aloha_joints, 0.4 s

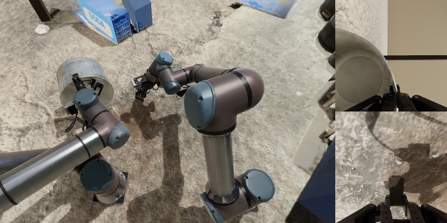R joints 116 -58 97 -139 -60 -64, 484 231 69, -9 52 -85, -100 -7 6, 26. L joints 48 -126 141 -10 14 -94, 400 464 305, 83 55 -2, 2 1 100, 4. Camera -154 32 944, 52 2 -85, 5 -100 1
[0.834, -2.204, 2.455, -0.175, 0.244, -1.634, 0.05, 2.022, -1.009, 1.698, -2.428, -1.049, -1.120, 0.30]

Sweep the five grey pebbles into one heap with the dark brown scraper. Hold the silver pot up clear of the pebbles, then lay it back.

[0.834, -2.204, 2.455, -0.174, 0.244, -1.634, 0.00, 2.023, -1.006, 1.698, -2.434, -1.041, -1.130, 0.00]
